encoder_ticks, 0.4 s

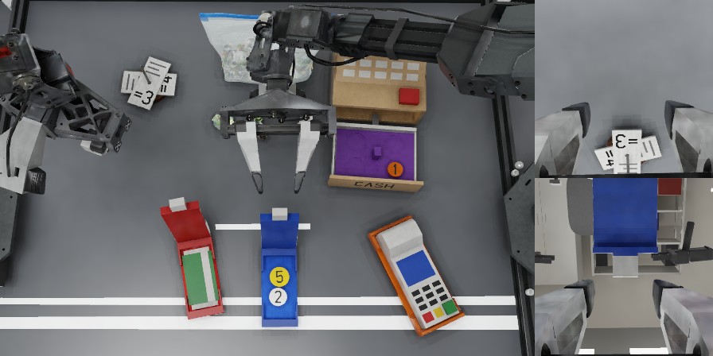R joints -29 44 -13 63 106 53, 32 -24 146, -97 -1 -23, 1 -100 0, 41. L joints 25 -14 41 0 64 135, 105 242 134, 0 0 -100, 34 94 0, 54. Camera -158 -16 826, 28 1 -96, 0 -100 -1
1715,2551,1905,2759,3259,2648,41,2336,1885,2513,2045,2771,3586,54

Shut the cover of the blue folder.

1725,2540,1914,2769,3258,2650,42,2334,1888,2516,2047,2772,3585,54
